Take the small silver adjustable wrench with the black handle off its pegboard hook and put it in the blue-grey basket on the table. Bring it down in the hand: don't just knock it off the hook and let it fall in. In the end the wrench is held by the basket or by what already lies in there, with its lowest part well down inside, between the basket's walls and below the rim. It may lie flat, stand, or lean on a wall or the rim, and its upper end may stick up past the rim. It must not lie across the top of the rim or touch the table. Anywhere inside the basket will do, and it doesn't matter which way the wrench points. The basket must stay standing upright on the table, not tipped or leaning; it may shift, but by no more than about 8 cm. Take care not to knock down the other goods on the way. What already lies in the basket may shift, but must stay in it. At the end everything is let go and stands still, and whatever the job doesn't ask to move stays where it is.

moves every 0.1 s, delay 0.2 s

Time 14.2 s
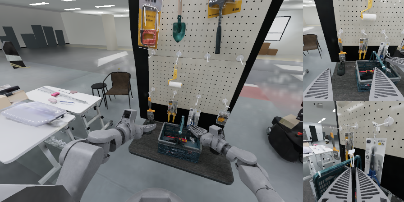C530 R565646413455520587589500546010e571600266 L489614387535544582592498461119e429601246 E500530

R498536506485500493491
R497532507484500492491
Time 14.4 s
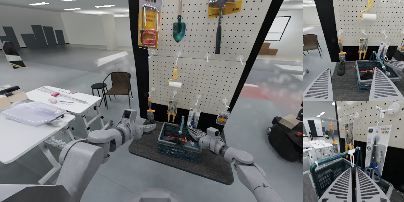C530 R564654413456527586589500546010e571600268 L489614387535544582592498461119e429601246 E500530

R497532508484501492491
R496530509484501492491
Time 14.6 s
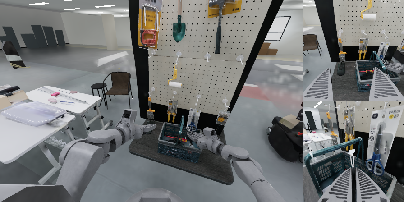C530 R563662414457539582589500546010e571599270 L489614387535544582592498461119e429601246 E500530

R496528510484501492491
R496525511485502492491
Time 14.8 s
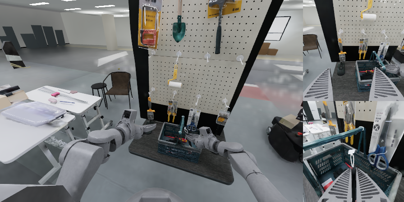C530 R562669416460550577589500546010e571598273 L489614387535544582592498461119e429601246 E500530

R496524511485502492491
R496520510486502494491
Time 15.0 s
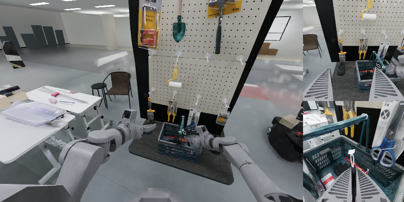C530 R561675417464561571589500545010e570596279 L489614387535544582592498461119e429601246 E500530

R498516511488502495491
R500513510491501496491
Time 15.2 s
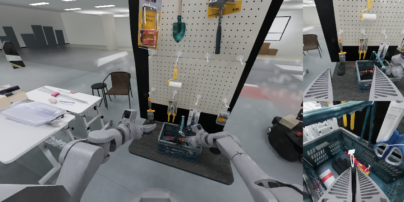C530 R559680419468569564589500545010e567593286 L489614387535544582592498461119e429601246 E500530

R500511509492500496491
R501505506496500498491
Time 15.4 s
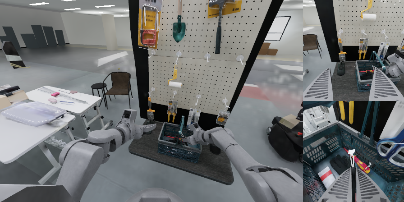C530 R559684420471575559590500544010e565589293 L489614387535544582592498461119e429601246 E500530

R500498505
hold
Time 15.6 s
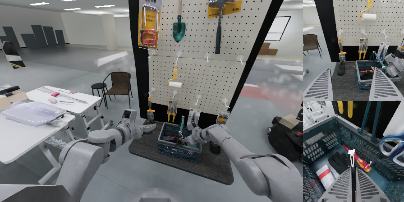C530 R559686421473579555590500544010e564585299 L489614387535544582592498461119e429601246 E500530

hold
hold
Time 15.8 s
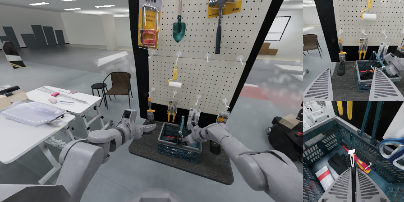C530 R559686422473579555590500544010e564584300 L489614387535544582592498461119e429601246 E500530

hold
R501500500500501500519
R501500500500501500519
R500501499499500500517
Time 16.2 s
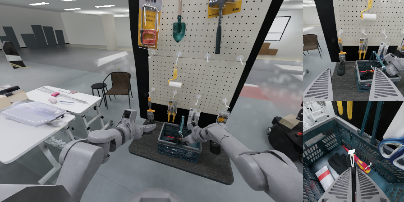C530 R559686422473579555590500544010e564584300 L489614387535544582592498461119e429601246 E500530

R500503497
hold
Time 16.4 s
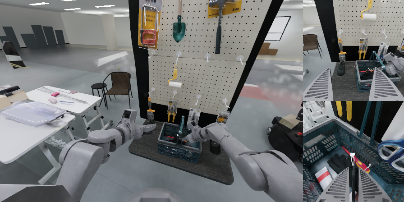C530 R559686423473579556590500544025e564584300 L489614387535544582592498461119e429601246 E500530

hold
hold
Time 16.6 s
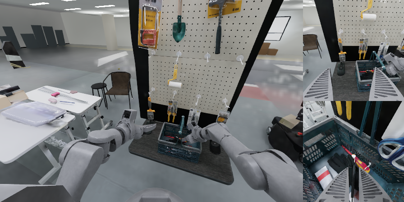C530 R559686422473579555590500544026e564584300 L489614387535544582592498461119e429601246 E500530

R502489495
R504479491500500500500
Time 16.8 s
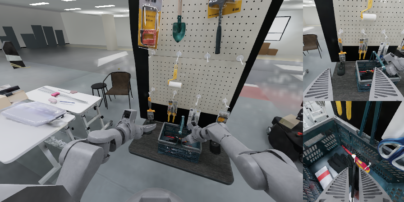C530 R559686422473579555590500544026e564584300 L489614387535544582592498461119e429601246 E500530

R511467484501500500500
R515458480
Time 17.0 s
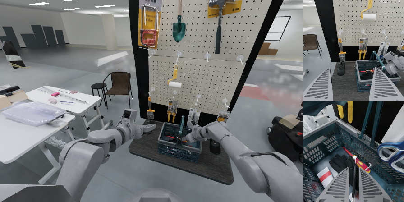C530 R558682422472579555590501544026e565586298 L489614387535544582592498461119e429601246 E500530

R518452477501500500500
R518450477
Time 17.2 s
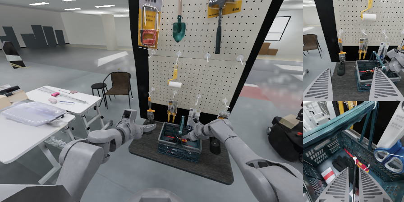C530 R560674419472578556590501545026e568590292 L489614387535544582592498461119e429601246 E500530

R517450477
R516449479501500500500
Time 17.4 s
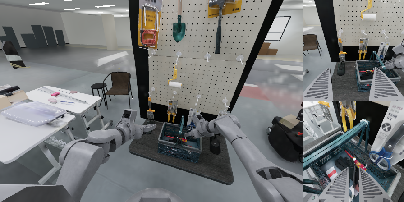C530 R562664415471577556589501545026e572592287 L489614387535544582592498461119e429601246 E500530

R516449479502500501540
R515451478503501502540
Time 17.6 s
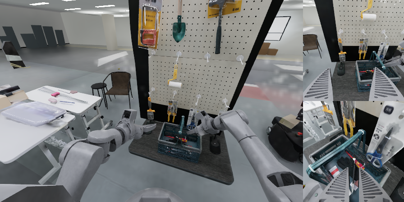C530 R565653411471577556589501545026e577593283 L489614387535544582592498461119e429601246 E500530

R511461482503501502536
R508471485503500501517
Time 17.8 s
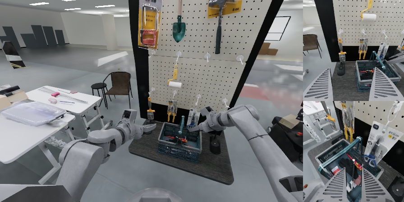C530 R567643407470576558589501545053e581593280 L489614387535544582592498461119e429601246 E500530

R504486491501500501509
R502497496
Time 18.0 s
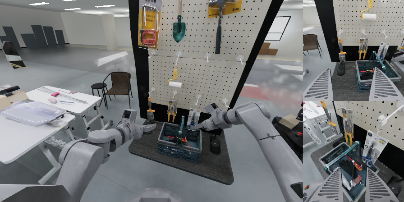C530 R569635404470574560590501544074e584593278 L489614387535544582592498461119e429601246 E500530

hold
hold
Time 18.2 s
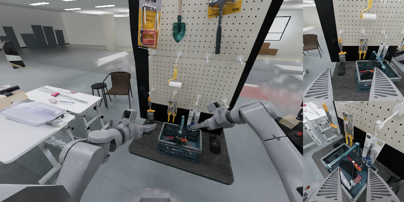C530 R570633402469574560590501544078e585593277 L489614387535544582592498461119e429601246 E500530

hold
hold
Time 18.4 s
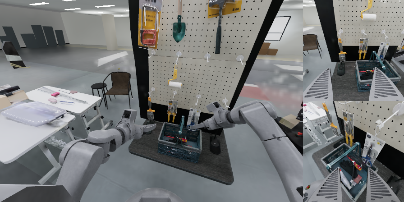C530 R570633402469574560590501544078e585593277 L489614387535544582592498461119e429601246 E500530

hold
hold
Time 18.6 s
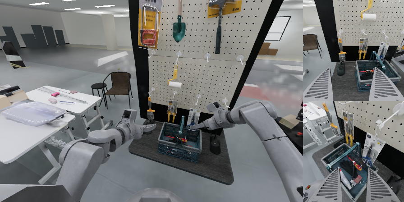C530 R570633402469574560590501545078e585593277 L489614387535544582592498461119e429601246 E500530

hold
hold
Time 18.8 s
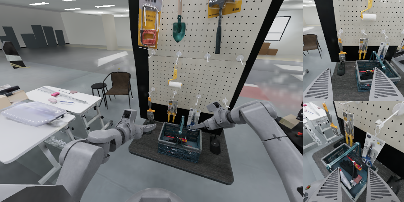C530 R570633402469574560590501544078e585593277 L489614387535544582592498461119e429601246 E500530

hold
hold
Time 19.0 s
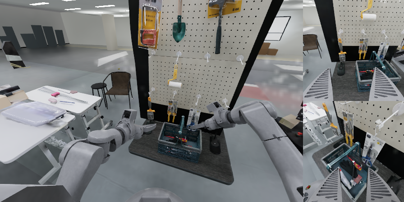C530 R570633402469574560590501544078e585593277 L489614387535544582592498461119e429601246 E500530

hold
hold
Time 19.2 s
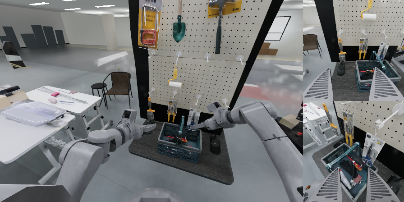C530 R570633402469574560590501544078e585593277 L489614387535544582592498461119e429601246 E500530

hold
hold
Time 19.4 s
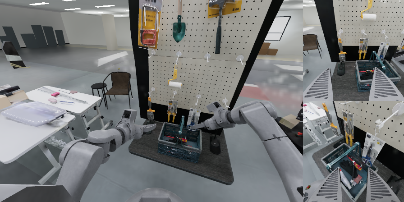C530 R570633402469574560590501544078e585593277 L489614387535544582592498461119e429601246 E500530

done
